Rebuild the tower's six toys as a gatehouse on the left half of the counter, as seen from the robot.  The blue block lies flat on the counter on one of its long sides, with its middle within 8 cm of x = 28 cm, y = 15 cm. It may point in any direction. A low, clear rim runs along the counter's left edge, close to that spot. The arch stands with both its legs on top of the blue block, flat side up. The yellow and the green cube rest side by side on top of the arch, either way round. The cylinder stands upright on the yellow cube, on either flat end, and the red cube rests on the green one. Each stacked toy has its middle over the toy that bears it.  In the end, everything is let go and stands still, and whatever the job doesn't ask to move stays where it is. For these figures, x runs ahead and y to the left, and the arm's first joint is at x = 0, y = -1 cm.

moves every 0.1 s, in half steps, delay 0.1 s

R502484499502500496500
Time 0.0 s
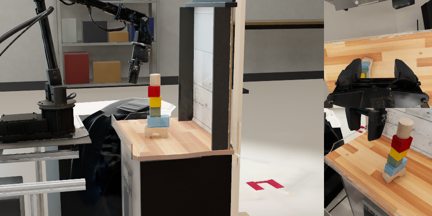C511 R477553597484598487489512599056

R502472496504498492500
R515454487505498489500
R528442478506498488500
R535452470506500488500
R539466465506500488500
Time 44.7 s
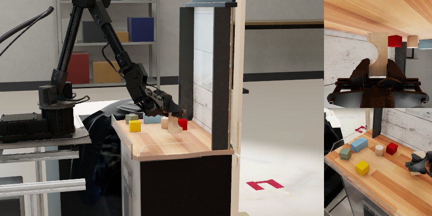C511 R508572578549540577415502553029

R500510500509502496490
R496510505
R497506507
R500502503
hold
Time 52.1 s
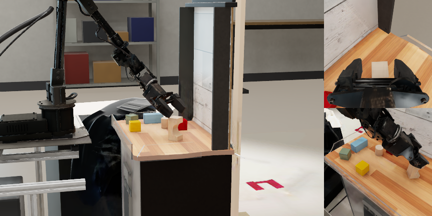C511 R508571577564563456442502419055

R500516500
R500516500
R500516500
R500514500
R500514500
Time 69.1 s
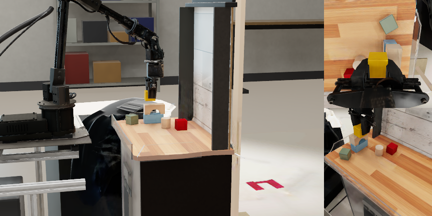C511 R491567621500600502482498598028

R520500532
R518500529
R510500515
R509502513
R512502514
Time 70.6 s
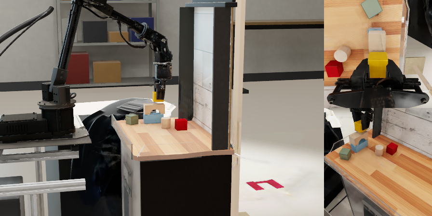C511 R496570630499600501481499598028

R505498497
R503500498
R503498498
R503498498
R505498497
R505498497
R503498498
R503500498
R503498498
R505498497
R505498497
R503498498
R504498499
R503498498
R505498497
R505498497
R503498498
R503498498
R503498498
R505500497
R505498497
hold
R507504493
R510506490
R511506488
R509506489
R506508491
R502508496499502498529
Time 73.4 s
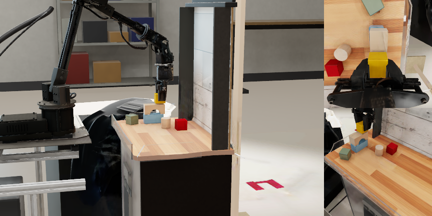C511 R497571629500600501481499598028

R498504501499500498529
R497502500500500500523
R500502497500500500505
R502502496
R501502494
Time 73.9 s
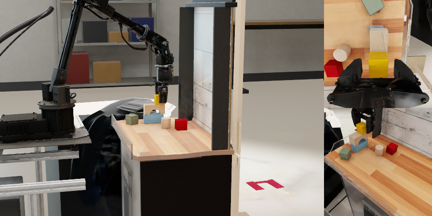C511 R497572629500600501482499598055

R501500494
R502500496
R502500496
R502500496
R502500496
R502500496
R502500496
R502500496
R502500496
R502500496
R502500496
R502500496
R502500496
R502500496
R502500496
R502500496
R502500496
R502500496
R502500496
R502500496
R502500496
R502486496
R502470496
R498454494500496497500
R493442493502492499500
R472456491502486499500
R452474487502480496500
R443494488502480496500
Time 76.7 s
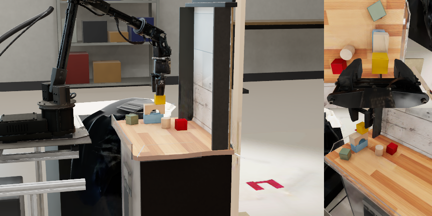C511 R493566628498600500477499597055

R439512486500478497500
R449518489500478497500
R454520490500478497500
R464522494500478497500
R470522492502478499500
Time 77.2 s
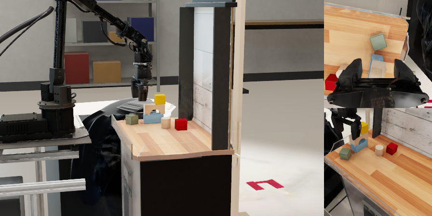C511 R480571625498600499461500592055

R478522493502478499500
R482520495502480499500
R489510498500488497500
R492510499499488498500
R493514497502484499500
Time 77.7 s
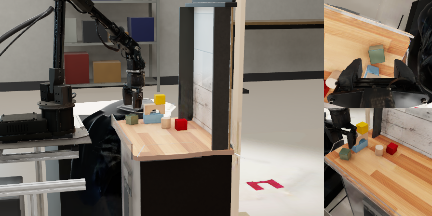C511 R475575624499600500447500585055

R495512496502488499500
R498510497500490500500
R499512498500484500500
R498510497500488500500
R499510496
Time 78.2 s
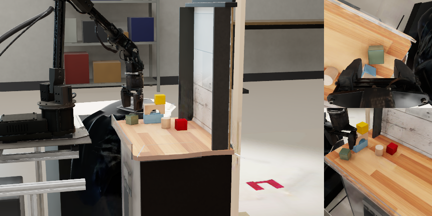C511 R475577624501600501438499578055

R503512493
R503510493
R503506493
R502502496
R502502496
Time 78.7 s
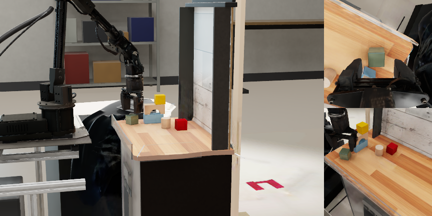C511 R475579624501600501436500577055

R502500496
R502500496
hold
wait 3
R500512497
R499524498
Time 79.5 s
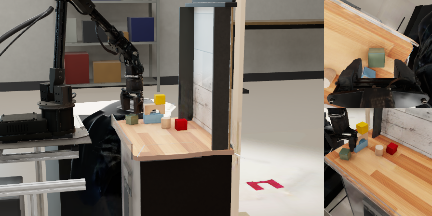C511 R475579624501600501435500576055

R499518498
R499518498
R499518498
R499518498
R499516498
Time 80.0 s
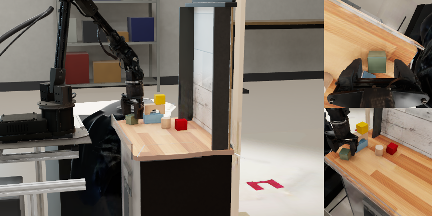C511 R475584624501600501435500576055

R499516498
R499512498
R498510501
R498510501
R500508500500500500460
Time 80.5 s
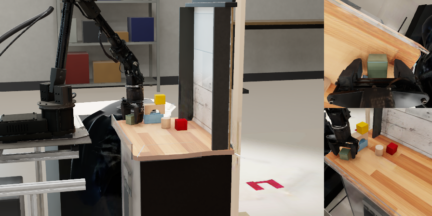C511 R475587624501600501435500576055

R500504500500500500460
R498502501501502502460
R498502501501502502472
R498502501500500500472
R499502498500502500472
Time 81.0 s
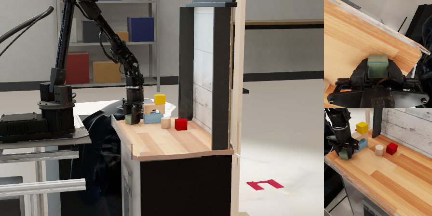C511 R475587624501600501435500576028

R498486501
R498470501
R503444500500510500490
R507422503500520500490
R518418509503526498490
R531422513507528495490
R537438511504528495490
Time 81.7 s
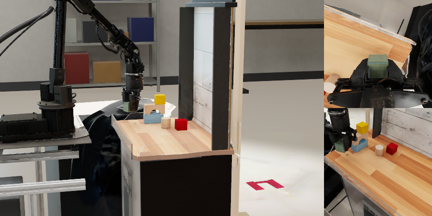C511 R475576623497600498446500584028

R541450510502530496490
R543466509500528497490
R543478506499528498490
R539492504500530500490
R534506503500530500490
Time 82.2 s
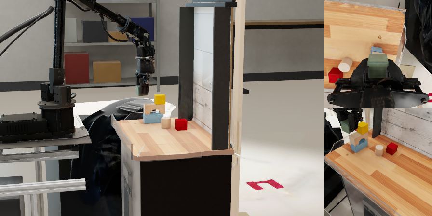C511 R484565626500600502468498595028

R520506501498518501490
R510510500500508500490
R506514501499508498490
R504510499500508500490
R504510499
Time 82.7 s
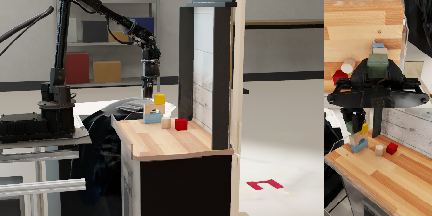C511 R487568627499600501480499598028

R504512499
R503510500
R501510504
R499510506
R496510505
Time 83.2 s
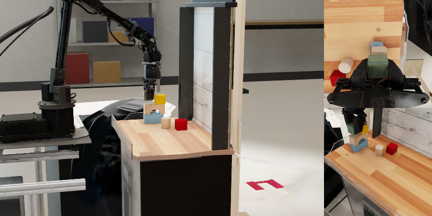C511 R488570627500600502480498598028

R498506504
R498502501
hold
hold
R501504502
R501508502
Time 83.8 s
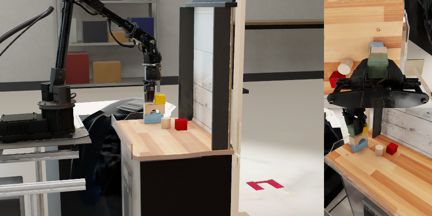C511 R488571627500600502481498598028

R498512501
R497512500
R500508500498500501528
R498504501498500501528
R498502501500500500523
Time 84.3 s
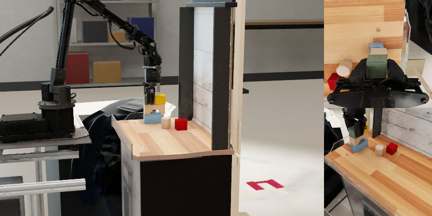C511 R488573627500600502482499598041

R500502500500500500505
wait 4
R500486500
R498470501
R503446498
R505428494
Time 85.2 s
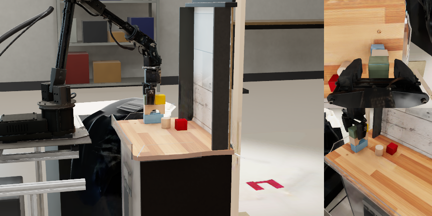C511 R487572627498600500482500598055

R526418477
R542420456
R551454440
R552484435499502496500
R532494456
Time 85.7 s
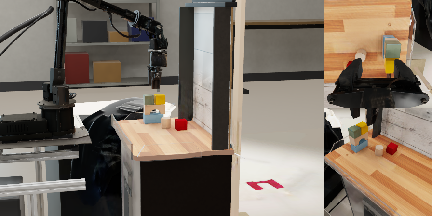C511 R493559619497600500480499598055

R524514468
R524536468502498499500
R522546472
R514548478
R507546485
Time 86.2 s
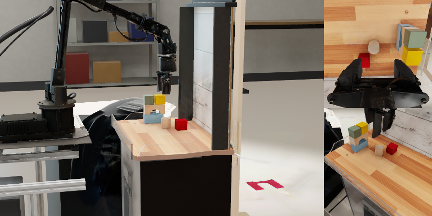C511 R500564612502600502480498598055

R504542488
R503536491498498501500
R501534492
R501520494
R499516496
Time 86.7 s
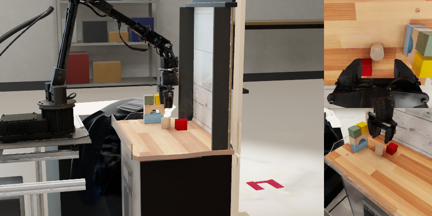C511 R501573611501600501479499598055

R500518497
R499514496
R501512494
R502514496500498500500
R499514496
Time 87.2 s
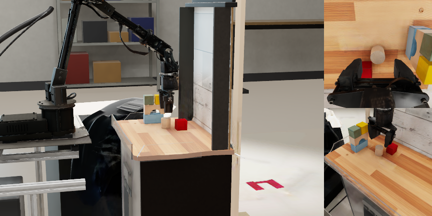C511 R501576611501600501479499598055

R497510500
R498510504
R496510505
R497506502
hold
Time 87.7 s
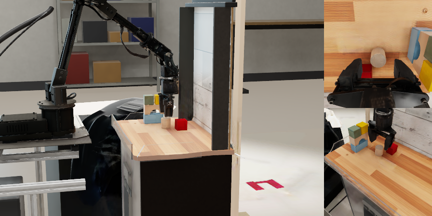C511 R501579611501600501478500598055

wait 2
R500512500
R500524500
R499518498
R497516500
R500516500
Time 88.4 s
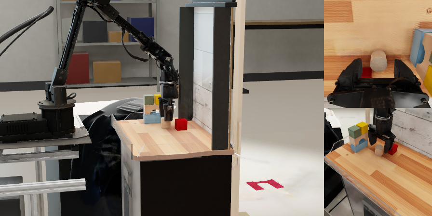C511 R501582611501600501479500598055

R498516501
R498516501
R498516501
R498512501
R498508501
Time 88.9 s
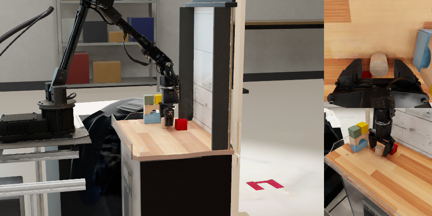C511 R502586610501600500479500598055

R498508501
R498506501500500500460
R500504503500500500460
R498502501501500502460
R500500503500500500473
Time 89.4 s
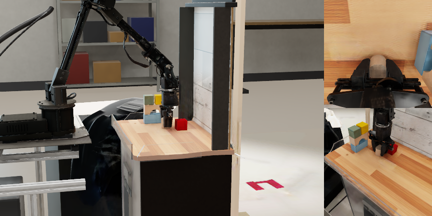C511 R501587610501600500479500598028

R500500503500500500473
R500500503500498500473
R500484503
R500466503
R501434504
R501410504500500500490
R502390513
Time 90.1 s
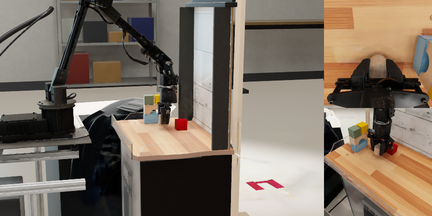C511 R499583609496600498479501598028

R505382521504502495490
R501394529504502495490
R498408536503500493490
R492438547
R490460556
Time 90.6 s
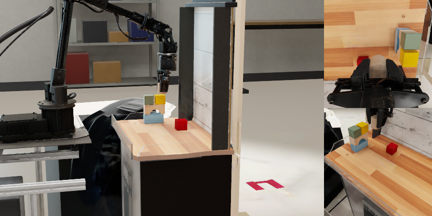C511 R499560615497600500481500598028

R486486554500498497490
R487504548
R491512540
R493516532500500500490
R497510519
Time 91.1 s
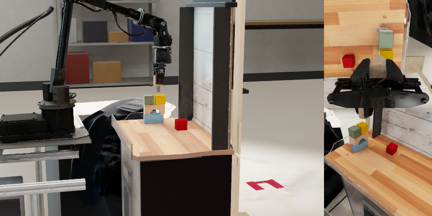C511 R495558625498600500481500598028

R500508517
R501510516
R500508514
R500508510
R502508506
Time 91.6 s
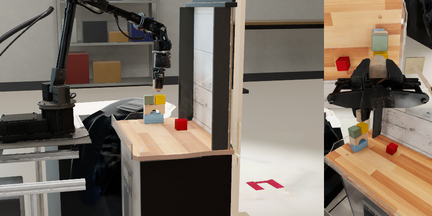C511 R495561628498600500481500598028

R501508504
R501508502
R504508499
R506506498
R503504498
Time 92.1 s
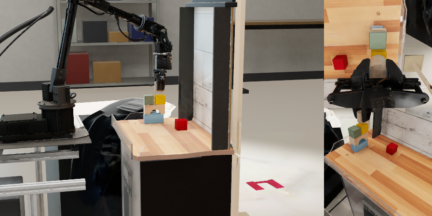C511 R496563629500600501481499598028

hold
hold
hold
R502504499
R502510499
R500512500
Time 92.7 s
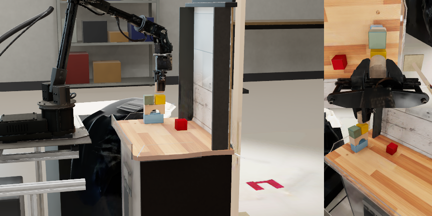C511 R497564629501600501481499598028

R498512501
R500508500500502500529
R500504500500500500529
R500502500500500500523
R500500500500500500505
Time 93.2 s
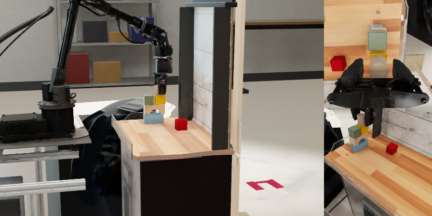C511 R497566629501600501481499598053

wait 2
R500486500
R500470500
R503446498
R504430495
R522420472500498497500
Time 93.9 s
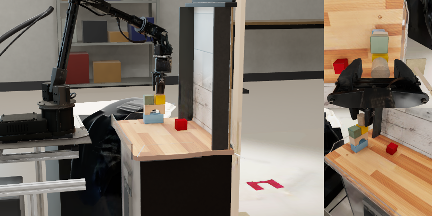C511 R495563628497600499481501598055

R538418447
R548448432
R549478430502502496500
R538490442
R532512451
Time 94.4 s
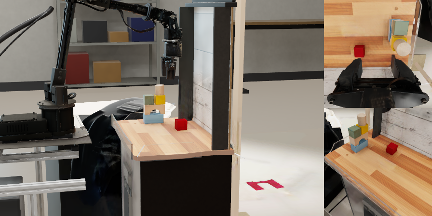C511 R504552617498600501479499598055

R530536455499500498500
R523532462
R515542470498500501500
R513556474
R510560479498498501500
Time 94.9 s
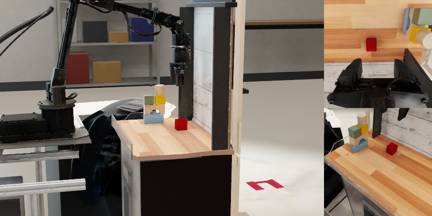C511 R510557609502600502478498598055

R507556483
R504548488500496503500
R503542491
R503536493
R501534494498498501500
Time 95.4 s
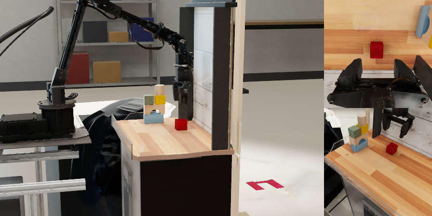C511 R512570607501600502476499597055

R501530494
R499524496498496501500
R499514496
R500512497
R500514497
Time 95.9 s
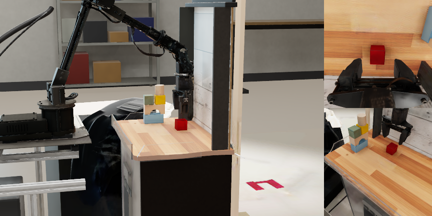C511 R512575606501600501474499597055

R500512497
R498510501
R496512505
R496510508
R496506505
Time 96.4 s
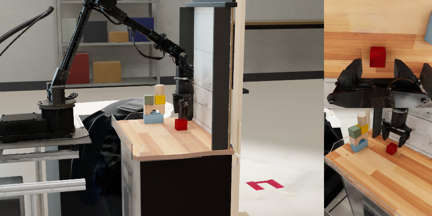C511 R512578606501600501474499597055

hold
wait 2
R500512503
R500524500
R497520500
R498516501
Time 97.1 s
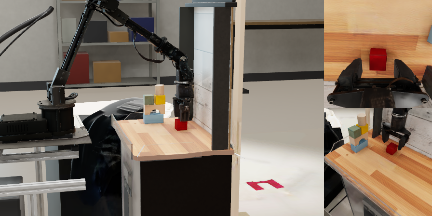C511 R512581606501600501474500597055

R500516500
R498516501
R498516501
R498516501
R498512501
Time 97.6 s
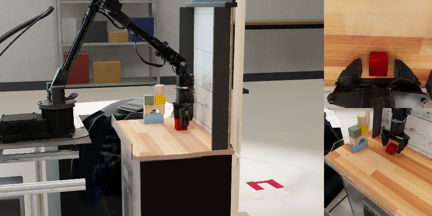C511 R512585606502600501474500597055

R498510501
R498510501
R498506501501498502460
R498502501501498502460
R501500502500498500460
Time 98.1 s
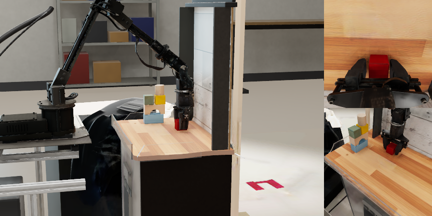C511 R512587606501600500474500597035

R501500502500498500472
R500500500500500500472
R500500500500500500472
R500484503
R500468503
R493438507
R488418514
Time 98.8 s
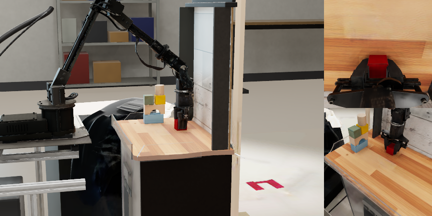C511 R511586606499600500474500596028

R479396529502502496490
R467390537
R459390546502500496490
R454394549
R453404552503500493490
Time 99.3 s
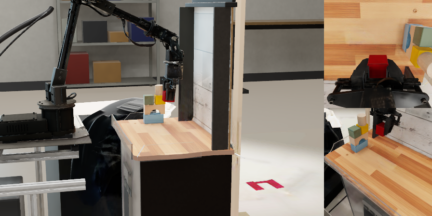C511 R502565612495600499477500597028

R452414553503500493490
R451436549
R451454549502498496490
R459490539500500497490
R469516529
